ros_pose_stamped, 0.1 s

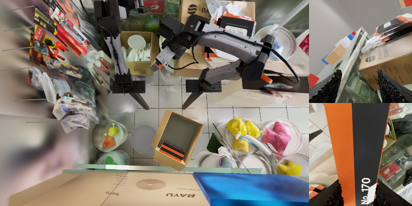R 122 -18 196, 25 26 -93, 58 73 36, 38. L 455 71 175, 13 -99 -1, -76 -9 -65, 61. Camera -259 4 850, 18 7 -98, 1 -100 -7
right_pose: {position: {x: 0.1224, y: -0.0176, z: 0.1958}, orientation: {x: 0.329, y: 0.926, z: 0.170, w: 0.077}}
right_gripper: {position: 0.0385}
left_pose: {position: {x: 0.4549, y: 0.0711, z: 0.1749}, orientation: {x: 0.339, y: -0.626, z: 0.655, w: 0.254}}
left_gripper: {position: 0.0607}

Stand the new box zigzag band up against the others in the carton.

right_pose: {position: {x: 0.0458, y: -0.0099, z: 0.1871}, orientation: {x: 0.159, y: 0.981, z: 0.105, w: 0.039}}
right_gripper: {position: 0.0344}
left_pose: {position: {x: 0.4549, y: 0.0734, z: 0.1794}, orientation: {x: 0.338, y: -0.625, z: 0.655, w: 0.258}}
left_gripper: {position: 0.0619}
